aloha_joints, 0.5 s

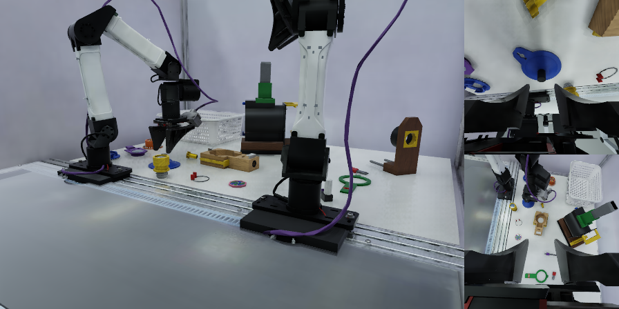R joints 11 97 123 -96 -60 -75, 273 -115 367, 0 88 -48, 99 6 12, 60. L joints -25 84 50 -56 1 -15, 172 214 59, 0 -1 -100, -16 -99 1, 57. Camera -598 -497 284, 83 50 -23, 51 -86 0
[-0.435, 1.465, 0.869, -0.973, 0.012, -0.264, 0.66, 0.195, 1.690, 2.139, -1.674, -1.040, -1.308, 0.69]

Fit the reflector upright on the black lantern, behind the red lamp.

[-0.431, 1.523, 0.825, -0.871, 0.005, -0.260, 0.66, 0.195, 1.690, 2.139, -1.674, -1.040, -1.308, 0.70]
